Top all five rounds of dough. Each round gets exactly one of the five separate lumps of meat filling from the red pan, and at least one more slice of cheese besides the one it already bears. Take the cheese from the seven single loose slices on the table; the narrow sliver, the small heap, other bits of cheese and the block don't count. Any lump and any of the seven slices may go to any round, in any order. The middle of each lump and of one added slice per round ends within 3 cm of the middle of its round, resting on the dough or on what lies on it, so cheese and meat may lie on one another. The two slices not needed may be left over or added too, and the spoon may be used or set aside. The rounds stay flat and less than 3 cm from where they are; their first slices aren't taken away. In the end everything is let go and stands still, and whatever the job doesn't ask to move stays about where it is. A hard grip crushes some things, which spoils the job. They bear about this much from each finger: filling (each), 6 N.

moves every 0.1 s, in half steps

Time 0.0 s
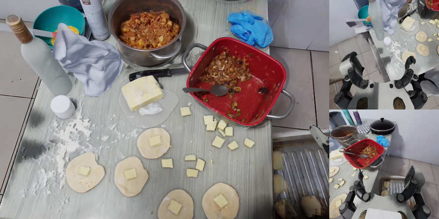C567 R599647312486526596599498514121e613682194 L403638308539558571586504449121e372654203

R492510497494494499500
R483522494490486497500
R475534492483478494500
R468546488477474491500
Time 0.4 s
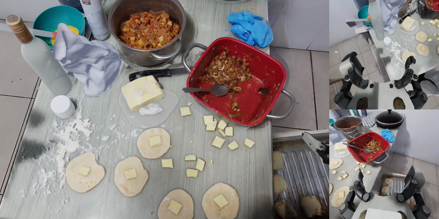C567 R595653310476536590596498527121e615679194 L403638308539558571586504449121e372654203

R462550487474470488460
R460554488474466488460
R460556488474466486460e547430501
R462558489473466484460e551414503
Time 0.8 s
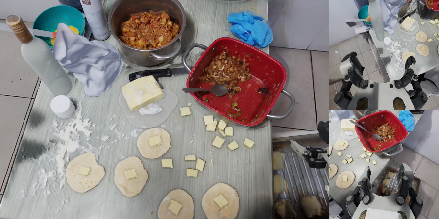C567 R585664307459554574586496551071e622669196 L403638308539558571586504449121e372654203

R464564491473466480460
R467564495475466479465
R467562499478466477480
R470560504480466477492e499486567
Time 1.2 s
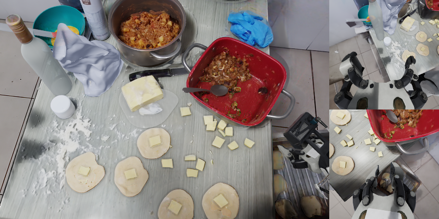C567 R578678305453572551570495572030e627658203 L403638308539558571586504449121e372654203

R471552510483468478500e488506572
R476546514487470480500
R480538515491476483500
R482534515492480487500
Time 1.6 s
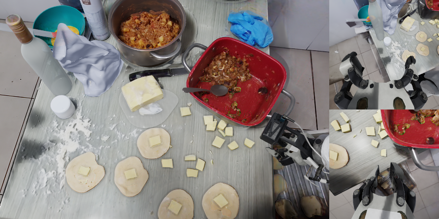C567 R574688307456583534553494584029e624660215 L403638308539558571586504449121e372654203

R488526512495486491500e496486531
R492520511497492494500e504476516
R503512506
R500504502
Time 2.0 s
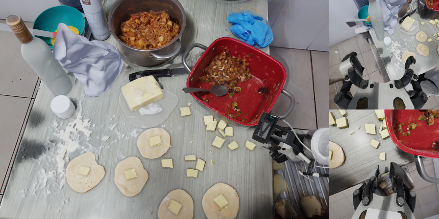C567 R572691308457585530549494587029e624658219 L403638308539558571586504449121e372654203

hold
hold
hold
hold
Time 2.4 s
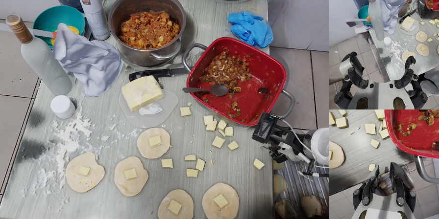C567 R572691308457585530549494587029e624658219 L403638308539558571586504449121e372654203

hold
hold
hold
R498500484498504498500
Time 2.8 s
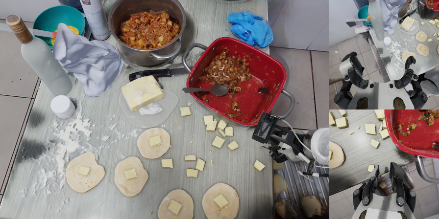C567 R572691308458585530549494587029e624658219 L403638308539558571586504449121e372654203

R493502469495508497500
R492506457489518492500
R491508453484526488500e514468488
R490506459484524490500e513464494
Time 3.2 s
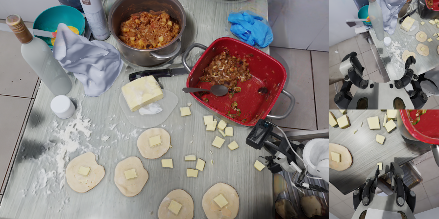C567 R571693300467590528562498579029e626655216 L403638308539558571586504449121e372654203

R495500466486522490500
R496500474489516494500
R493500483493510497500
R497500490496506499500e504482501
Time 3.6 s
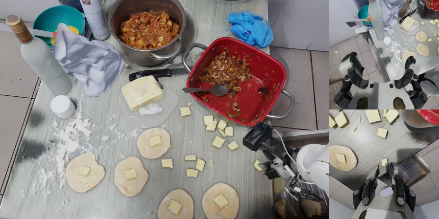C567 R570693295473593525570501571029e627652217 L403638308539558571586504449121e372654203

R495500497e504482499
hold
hold
hold
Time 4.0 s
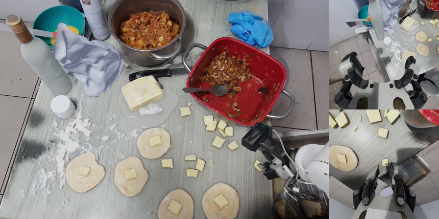C567 R570693295474593525570501571029e627650217 L403638308539558571586504449121e372654203

hold
R502514500
R502528500
R501536496
R501534496e505490491
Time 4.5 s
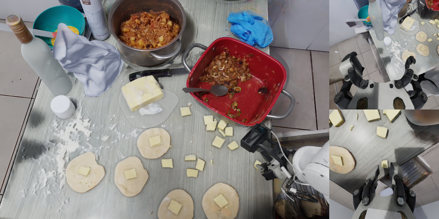C567 R570697295474593525570501571029e627650216 L403638308539558571586504449121e372654203

R501528496e505484495
R504518497
R502508500
hold
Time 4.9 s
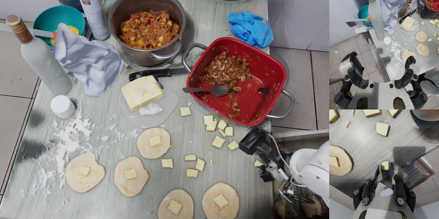C567 R570701295474593525570501571029e628649215 L403638308539558571586504449121e372654203

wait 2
R500504500
R500506500
R500506500
R500508500
R500508500
